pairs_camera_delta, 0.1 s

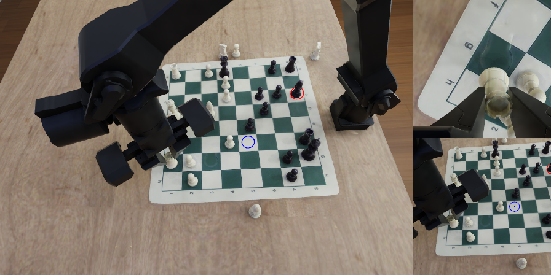R -71 38 468, 11 47 88, 85 -50 17, 12. Camera 475, -7 -48 -88

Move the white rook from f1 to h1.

position x=+1 y=+28 z=-3 rotation rx=-0.2 ry=+0.3 rz=+0.3 grip=-5
